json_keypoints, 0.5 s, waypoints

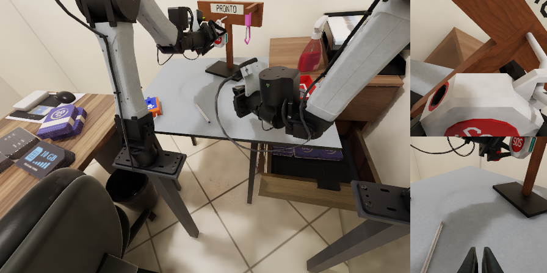R 227 90 117, 74 66 -16, 67 -74 6, 7. L 513 212 160, 80 -55 -24, -26 -68 69, 72. Camera -241 4 438, 62 29 -73, 28 -95 -14
{"right": {"points": [139.2, 10.6, 136.4, 218.3, 99.5, 116.1, 236.5, 79.5, 117.7]}, "left": {"points": [416.9, 277.8, 189.2, 501.4, 181.0, 192.2, 524.9, 243.2, 128.8]}}

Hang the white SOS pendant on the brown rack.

{"right": {"points": [139.2, 10.6, 136.4, 218.5, 99.5, 116.1, 236.5, 79.7, 117.6]}, "left": {"points": [412.3, 279.0, 184.8, 502.5, 196.7, 173.4, 514.6, 230.5, 137.7]}}
